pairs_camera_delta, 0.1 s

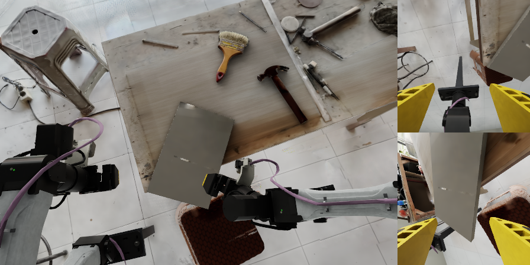R 62 154 741, -54 -18 82, 75 34 57, 88. L -278 129 647, 3 25 97, 99 -13 0, 94. Camera 817, 0 -29 -96

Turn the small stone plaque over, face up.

R: position x=-7 y=+6 z=-8 rotation rx=+1.8 ry=-3.2 rz=+3.2 grip=-1 | L: position x=-7 y=-1 z=-5 rotation rx=+2.1 ry=-2.2 rz=+0.7
